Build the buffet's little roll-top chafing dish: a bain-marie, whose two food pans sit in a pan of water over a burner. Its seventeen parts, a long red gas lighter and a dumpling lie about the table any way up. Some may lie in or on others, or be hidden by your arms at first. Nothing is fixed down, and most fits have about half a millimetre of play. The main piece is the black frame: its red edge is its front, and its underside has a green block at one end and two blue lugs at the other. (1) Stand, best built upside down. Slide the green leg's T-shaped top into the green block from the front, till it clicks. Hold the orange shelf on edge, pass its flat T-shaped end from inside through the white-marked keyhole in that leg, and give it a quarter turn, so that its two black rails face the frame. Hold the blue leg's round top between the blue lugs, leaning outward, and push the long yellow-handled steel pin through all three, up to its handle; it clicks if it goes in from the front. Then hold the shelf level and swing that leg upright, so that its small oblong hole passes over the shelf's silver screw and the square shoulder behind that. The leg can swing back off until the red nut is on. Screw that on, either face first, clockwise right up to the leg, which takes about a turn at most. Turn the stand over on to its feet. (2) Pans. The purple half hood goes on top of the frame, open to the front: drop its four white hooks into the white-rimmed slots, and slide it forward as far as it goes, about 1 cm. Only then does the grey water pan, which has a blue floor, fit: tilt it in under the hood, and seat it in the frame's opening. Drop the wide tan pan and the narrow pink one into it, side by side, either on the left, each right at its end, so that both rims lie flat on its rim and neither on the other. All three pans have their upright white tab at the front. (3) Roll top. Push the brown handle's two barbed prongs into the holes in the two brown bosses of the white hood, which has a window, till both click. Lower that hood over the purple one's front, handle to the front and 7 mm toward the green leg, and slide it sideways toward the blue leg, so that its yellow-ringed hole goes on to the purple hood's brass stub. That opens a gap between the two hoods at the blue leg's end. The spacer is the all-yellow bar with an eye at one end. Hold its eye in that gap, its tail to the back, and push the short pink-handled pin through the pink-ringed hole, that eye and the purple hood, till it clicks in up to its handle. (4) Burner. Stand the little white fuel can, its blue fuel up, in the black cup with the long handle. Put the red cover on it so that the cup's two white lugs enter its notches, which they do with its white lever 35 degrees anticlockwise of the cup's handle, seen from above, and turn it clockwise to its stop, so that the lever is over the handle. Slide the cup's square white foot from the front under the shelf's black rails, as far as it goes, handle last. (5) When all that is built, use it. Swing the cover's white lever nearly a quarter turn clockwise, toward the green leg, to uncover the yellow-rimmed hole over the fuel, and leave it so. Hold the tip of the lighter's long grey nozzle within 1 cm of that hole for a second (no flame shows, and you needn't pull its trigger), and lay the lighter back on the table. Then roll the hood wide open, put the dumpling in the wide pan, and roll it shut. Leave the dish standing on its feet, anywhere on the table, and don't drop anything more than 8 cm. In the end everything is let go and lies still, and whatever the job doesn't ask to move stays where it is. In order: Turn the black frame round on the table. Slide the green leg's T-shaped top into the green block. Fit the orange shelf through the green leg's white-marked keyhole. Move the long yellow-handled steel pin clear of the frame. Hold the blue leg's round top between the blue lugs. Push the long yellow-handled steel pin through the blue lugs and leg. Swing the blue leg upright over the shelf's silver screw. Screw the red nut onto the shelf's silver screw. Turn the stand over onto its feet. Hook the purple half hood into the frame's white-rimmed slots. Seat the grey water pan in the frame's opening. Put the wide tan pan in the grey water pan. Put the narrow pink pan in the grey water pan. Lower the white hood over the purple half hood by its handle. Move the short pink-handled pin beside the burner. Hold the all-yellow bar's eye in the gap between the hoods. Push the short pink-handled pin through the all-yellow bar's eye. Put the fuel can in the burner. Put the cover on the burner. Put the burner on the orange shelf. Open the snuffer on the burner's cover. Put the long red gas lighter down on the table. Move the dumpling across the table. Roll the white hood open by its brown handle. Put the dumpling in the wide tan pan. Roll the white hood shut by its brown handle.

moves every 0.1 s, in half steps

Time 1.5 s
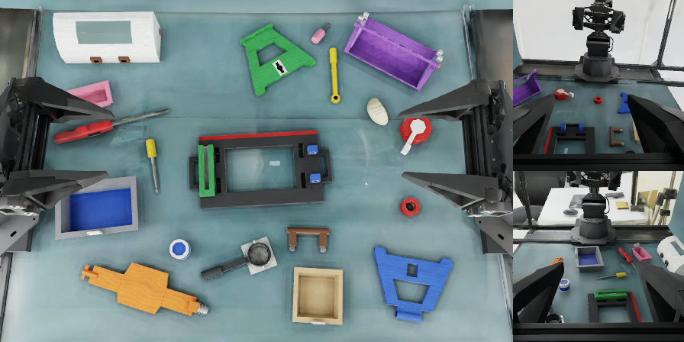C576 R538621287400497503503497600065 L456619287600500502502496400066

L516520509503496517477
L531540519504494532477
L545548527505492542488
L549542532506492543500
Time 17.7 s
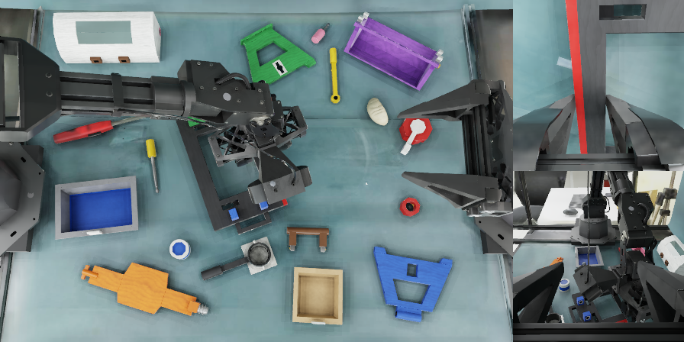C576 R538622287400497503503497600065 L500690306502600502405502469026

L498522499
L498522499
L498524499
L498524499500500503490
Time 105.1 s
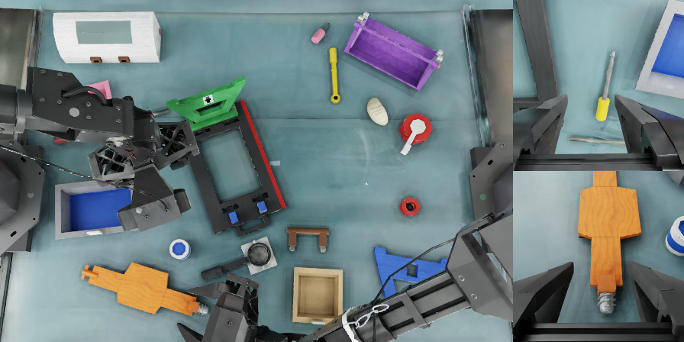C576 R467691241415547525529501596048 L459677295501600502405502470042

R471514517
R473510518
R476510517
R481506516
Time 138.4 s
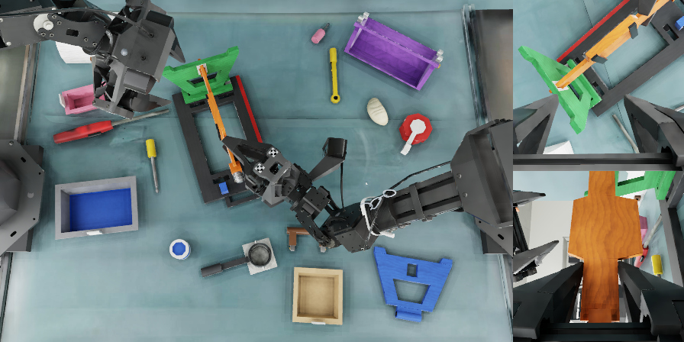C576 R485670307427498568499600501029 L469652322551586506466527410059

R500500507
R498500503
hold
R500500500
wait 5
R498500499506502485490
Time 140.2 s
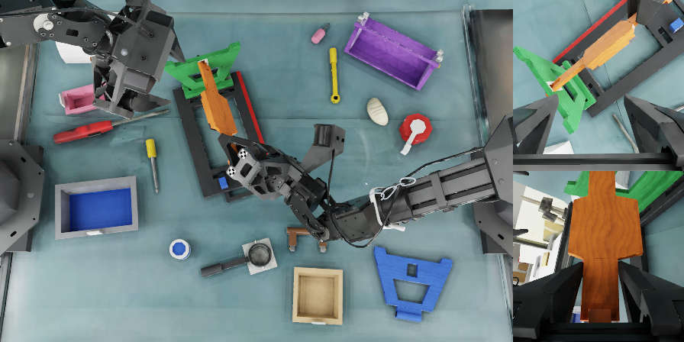C576 R485672309433523571548586518029 L469652322551586506466527410059

R495496489510500461490
R495498487508500461490
R495496487508500461490
R493498485509498462490
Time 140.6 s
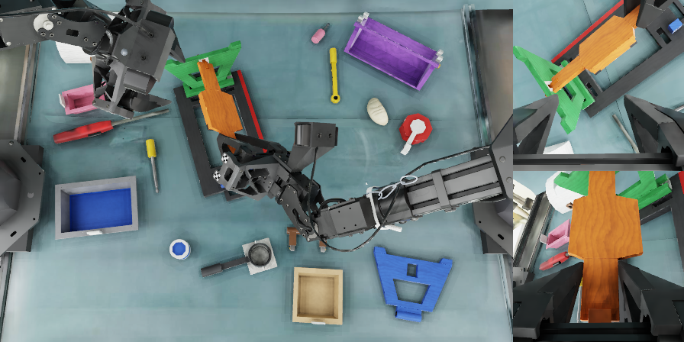C576 R485672309442533574569568524029 L469652322551586506466527410059

R493498485508498464490
R493496485509498462490
R494498484508500461490
R493500483509500462490
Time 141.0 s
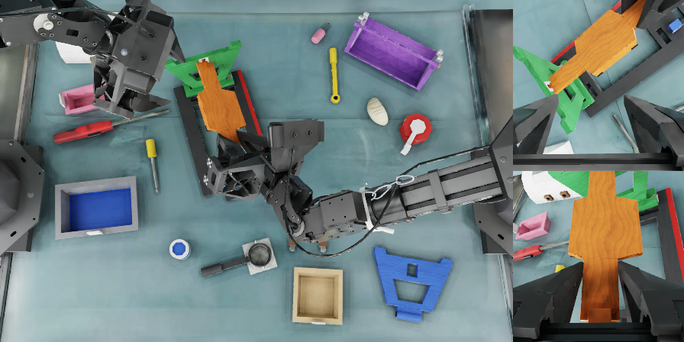C576 R486671309450541576582549528029 L469652322551586506466527410059

R491502481510498461490
R491508481511498459490
R491508481510498461490
R491508481510498461490
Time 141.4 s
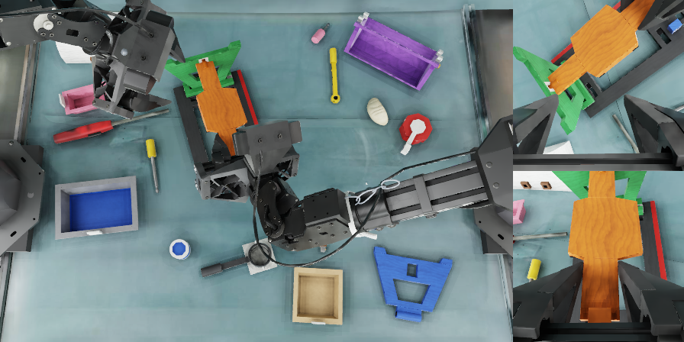C576 R486671309461546580592524531029 L469652322551586506466527410059

R493508483511498459490
R494514481513500475490
R493520483512500489490
R491524484513498495490
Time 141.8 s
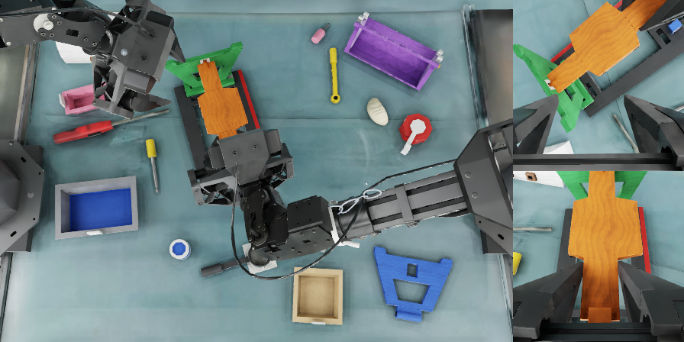C576 R486672309471545584595504531029 L469652322551586506466527410059

R491524484515498496490
R491520484511498498490
R493514485506498499490
R493510485
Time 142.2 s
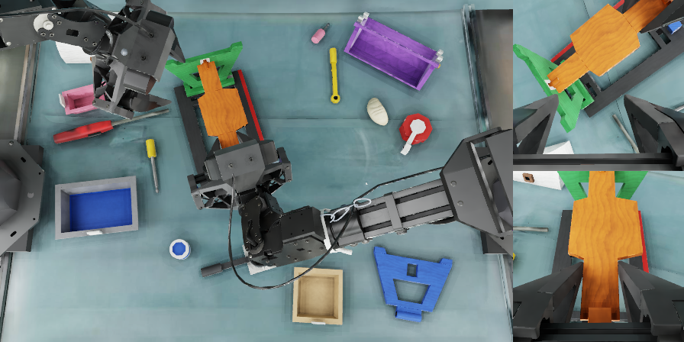C576 R486674309472541587595500531029 L469652322551586506466527410059

R493510485
R493510485
R493510485
R493508485
R493508485
R493508485
R493508485
R494508488
R494506488
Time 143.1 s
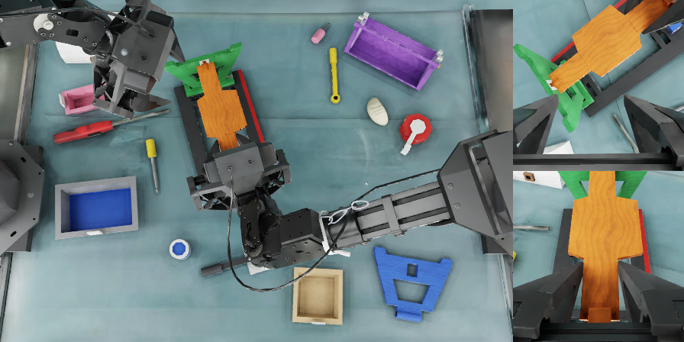C576 R486675309472541587595500531029 L469652322551586506466527410059

R497504490
R497502490
R495502489
R497502490
R497502490
R496502492
R496502492
R497502490
R496502492
R496502492
R496502492
R499502492
R499502492
R496502492
R499502492
R499502492
R499502492500496500519
R499502492500496500519
R499502494500498500516
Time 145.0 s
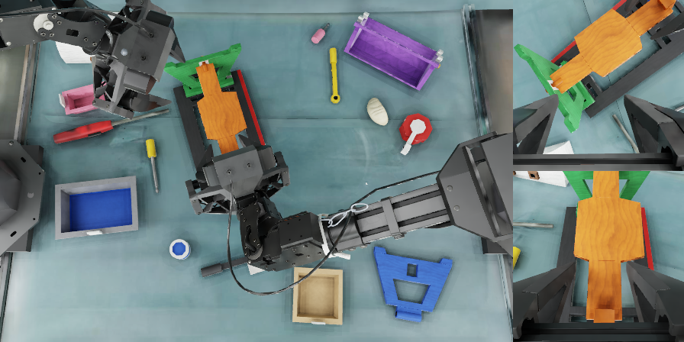C576 R485675307470541586595501532046 L469652322551586506466527410059

hold
hold
R503504502
R503504502
R500500503
hold
hold
hold
R503504502
R500500503
hold
R503504502
R503504502
R500502503
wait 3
R509490480 L489514492504514508473
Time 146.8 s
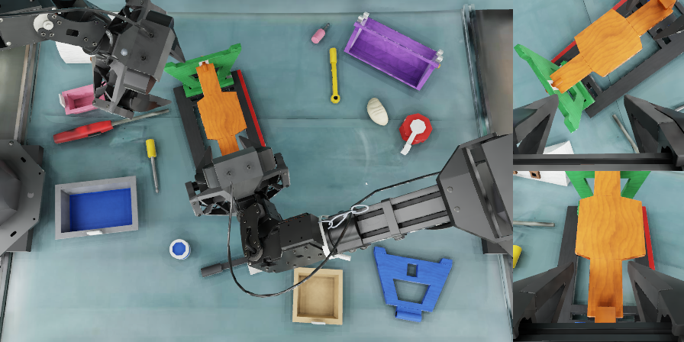C576 R485675307470541586595501532047 L469652322551586506465527410054

R518478457 L478530482507528517473
R540464453 L471538475510534521484
R559452458 L467542470510534524500
R549456478 L474534474506526519500
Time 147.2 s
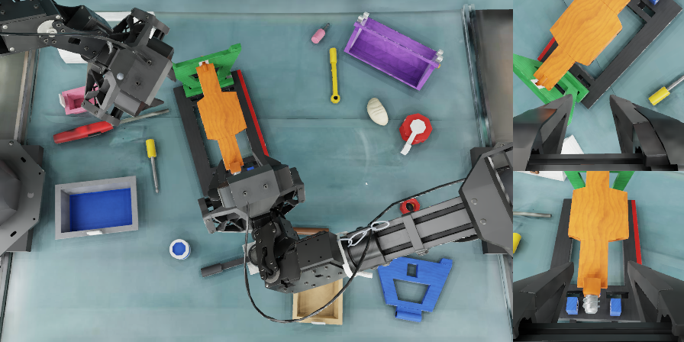C576 R491671300470541586595500533047 L465656319543590503447528420033

R554470511 L477530477506522516500
R562478534 L476534478505524518500
R570478547 L474536477505526518500
R549482539 L482528480502518514500
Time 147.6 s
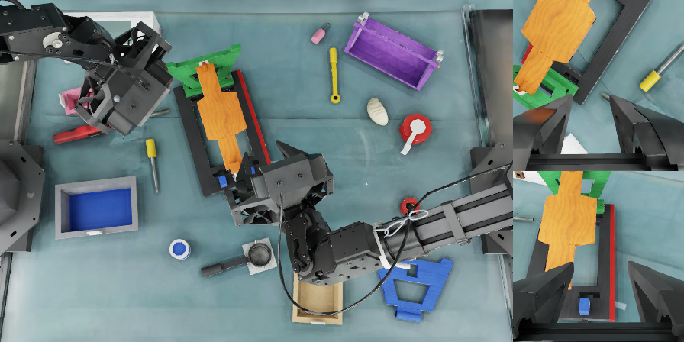C576 R500668302470541586594500533047 L462659317537593502436527428033

R547486548 L481530482502516514500
R554490555 L479532481504520515500
R563490564 L474538477505526518500
R546492549 L481528482502518514500
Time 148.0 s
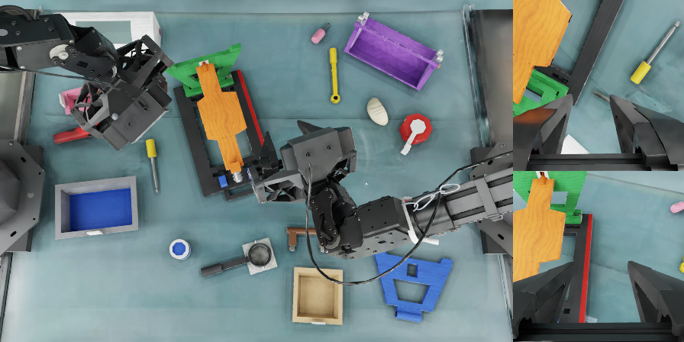C576 R509666311470541586595501533047 L460663315530595501426524437033

R546494549 L480530483504518515500
R551496556 L479532481506522516500
R561496567 L476538478506526519500
R545498551 L481530482502518514500
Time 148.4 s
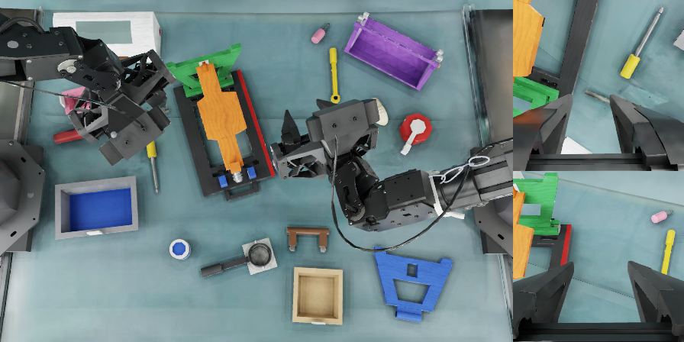C576 R517665320470541586595501533047 L458667313523597502418521447033

R546498549 L481530485502518514500
R551500553 L479534485505522518500
R561500567 L475540483506526519500
R547502552 L481532485504518515500
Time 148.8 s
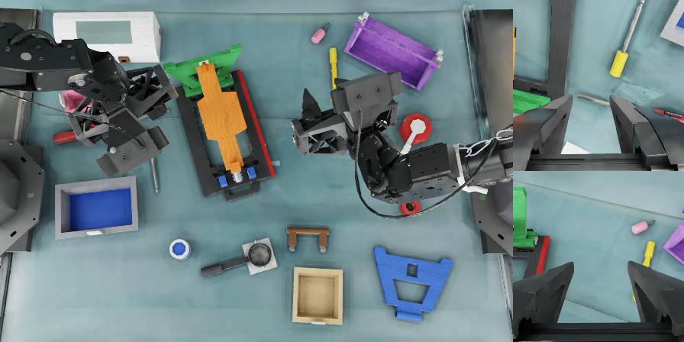C576 R523664328469541586594501533047 L456671311517599503411516457033

R544504545 L482530487502516514500
R542504541 L481530489502518514500
R544504545 L481530489502518514500
R542504541 L484528489504516512500
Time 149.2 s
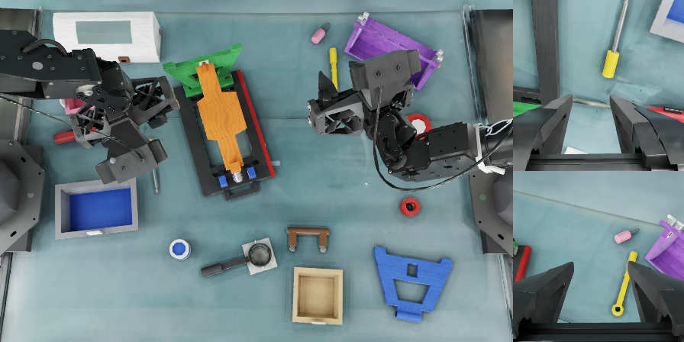C576 R530664336469541586594502533047 L454675310511599504407512466033

R536504532 L485524490504514512500
R528506522 L487520491503512510500
R520508514 L486524492502512511500
R514508508 L484526491502514511500
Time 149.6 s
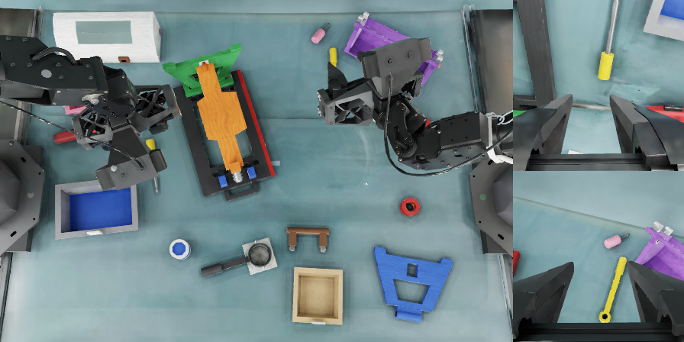C576 R533663339469541586594502533047 L453677310507600506404509472033

R511508505 L484526491504516512500
R511508505 L485526490504516512500
R511506505 L484526491504514512500
R511508505 L484526491502514511500
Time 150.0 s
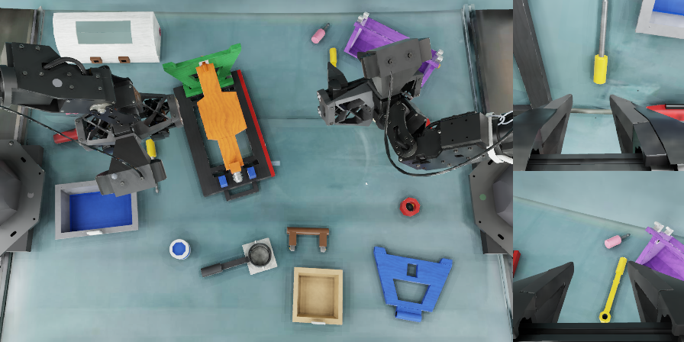C576 R533663339469541586594502533047 L453680309504600508402505479033

R511508505 L486520492500510510500
R511508505 L487514494500506507500
R511508505 L487510494501504506500
R511508505 L489510495499504504500
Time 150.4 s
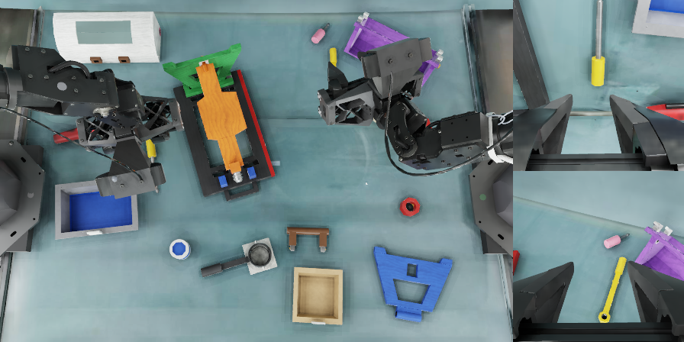C576 R533664339469541586594501533047 L452681309502600508402504482033

R511506505 L489508495
R508506503 L487510494499504504500
R504504501 L487510494499502504500
L489508495
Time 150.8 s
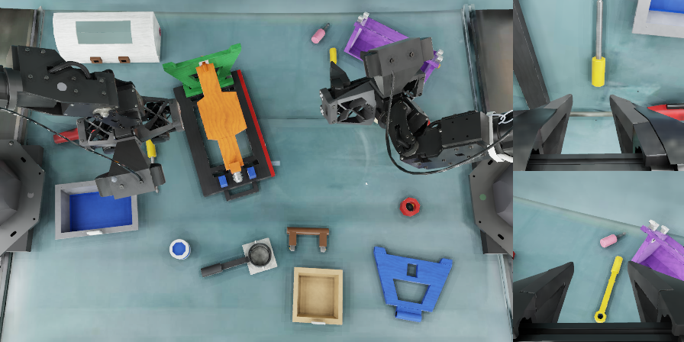C576 R534664339470541586595501532047 L452681309502600508402504482033

L489508495
L489508495
L489508495499502504500
L489508495499502504500
L489508495499502504500
L489508495499502504500
L489526495499504504500
L491540496499504504500
L495540497
L498534496500504503500
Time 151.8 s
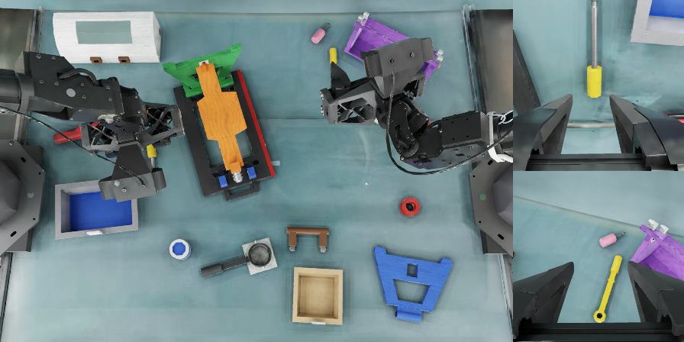C576 R534664339470541586595501532047 L452687309501600508401502483033

L497530498
L497526498
L497522498
L494518498
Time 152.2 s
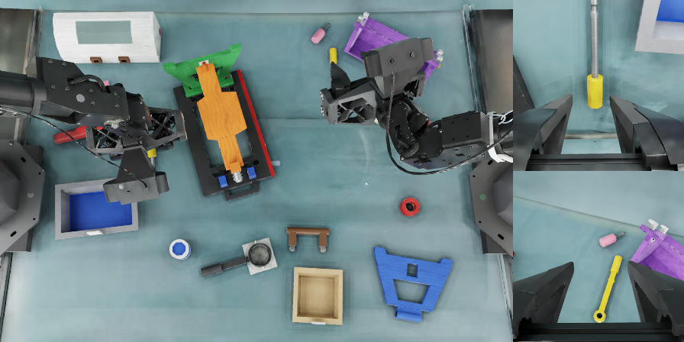C576 R534664339470541586595501532047 L452690309501600508401502484033

L494518498
L494520498
L494518498
L496512499
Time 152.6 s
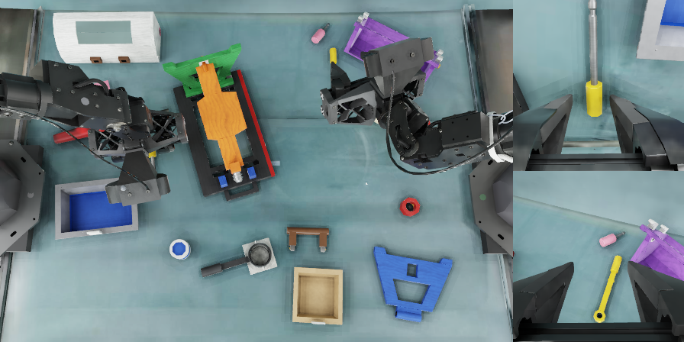C576 R534664339470541586595501532047 L452693309501600508401502485033

L496506499
L494504498
L494504498
L494504498
L494504498
L494502498
L494502498
L494502498
L494502498
L494502498
L494502498
L495502497
L497500498
L496500499
L496502499
hold
L497500498
L495502497
L493502495499502502500
L497500498
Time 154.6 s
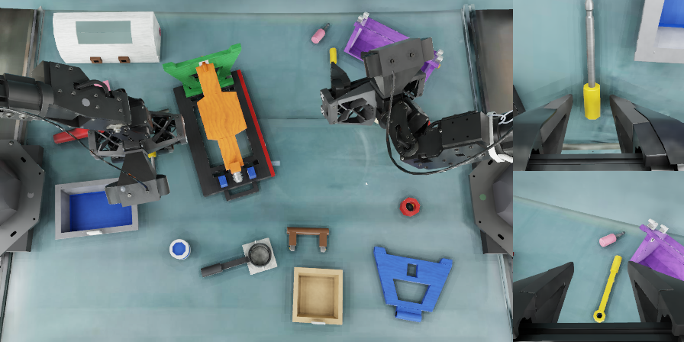C576 R534665339470541586595501532047 L451694309500600508401501485033

L497500500
L499500502
hold
hold
hold
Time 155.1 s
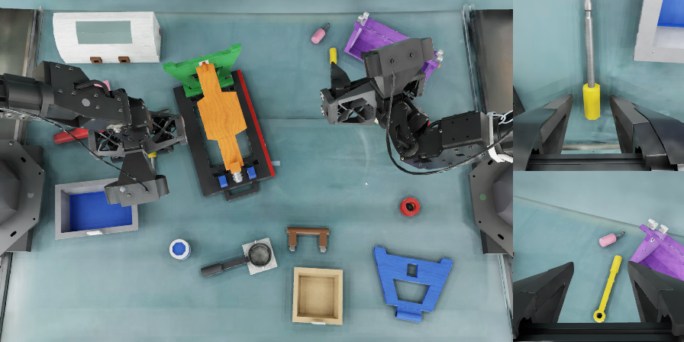C576 R534665339470541586595501532047 L451694309500600508401501486033

L500500500500500500467
L500500500500498500467
L500498500500498500481
L500500500500500500487
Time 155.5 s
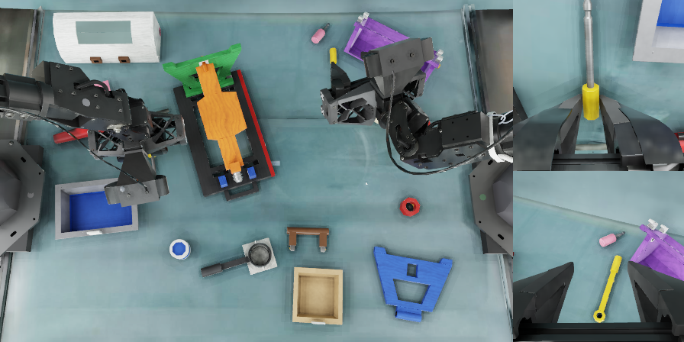C576 R534665339470541586595501532047 L451694309500600508401501486013

L500500500500500500487
L500498500501500498487
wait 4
L500476500
L500452500
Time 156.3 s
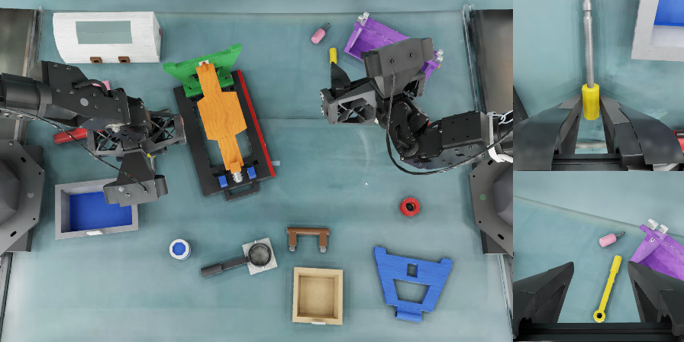C576 R534665339470541586595501532047 L451693308500600508401501486013

L508428499500512500490
L523412499500524497490
L535412478501536496490
L541418458501542496490
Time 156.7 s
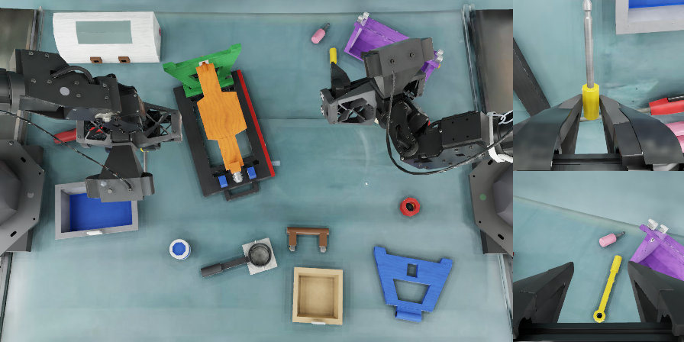C576 R534665339470541586595501532047 L452680306500600508400500501013

L544434438501544496490
L541448431500542497490
L534464448498530496490
L532472447498528496490
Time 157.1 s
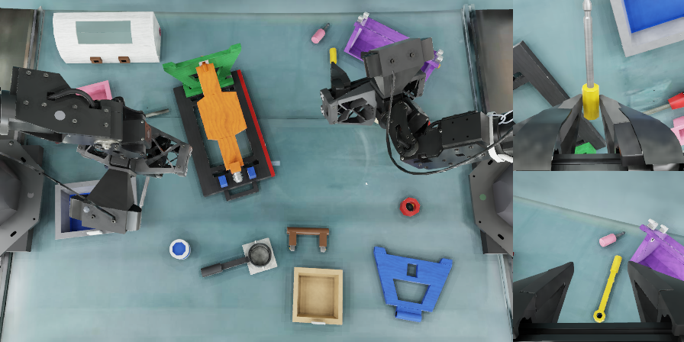C576 R534665339470541586595501532047 L457674296501600507403499524013

L535472439499532494490
L531478446501528496490
L530482440500530497490
L531486434500534497490
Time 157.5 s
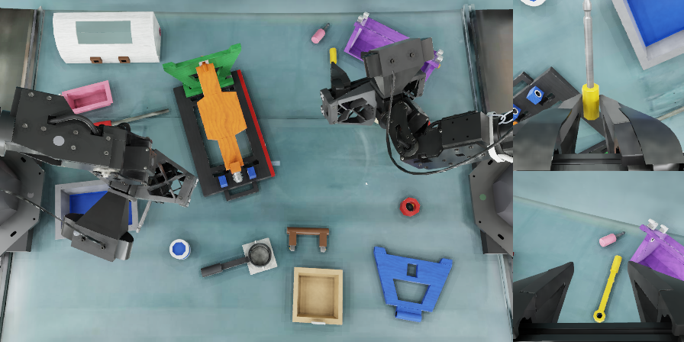C576 R534665339470541586595501532047 L460671286504600507409501541013

L527490443500528497490
L529492437500530497490
L531494434498534499490
L527494443498530499490
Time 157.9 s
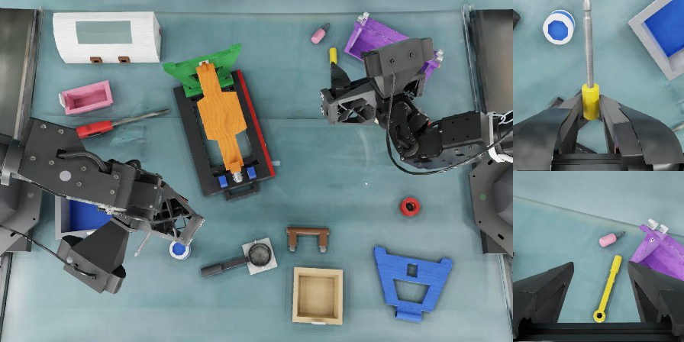C576 R534665339470541586595501532047 L463671276505600506417501556013

L526494438500530497490
L528496432500534497490
L525496440500528497490
L524500434498530499490
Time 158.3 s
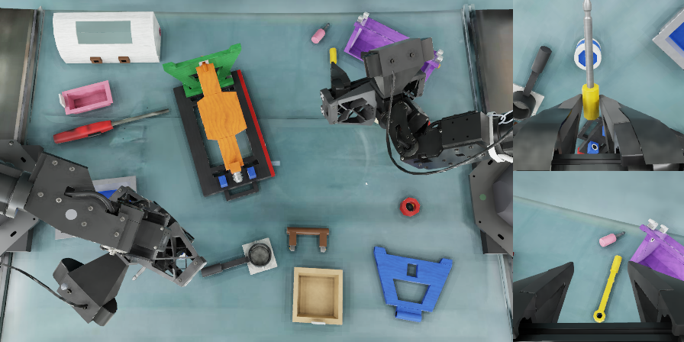C576 R534665339470541586595501532047 L466671264506600505430501572013

L527502431498534499490
L524500441500528497490
L524502434498530496490
L526504428500534497490
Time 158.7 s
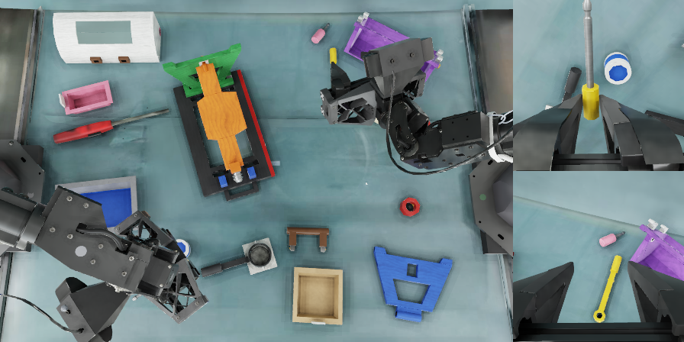C576 R534665339470541586595501532047 L469673254506600504445500583013

L524502441498528499490
L521504434497530498490
L526508428498534496490
L522506440498526496490
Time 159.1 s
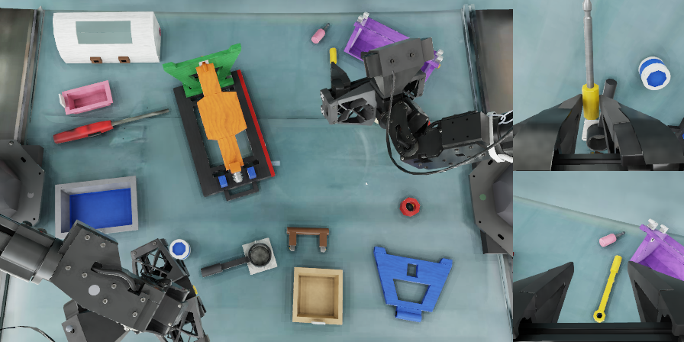C576 R534665339470541586595501532047 L471675245506600503459500591013

L520506433498530496490
L523510428497534498490
L520508441497528498490
L519510435497530498490
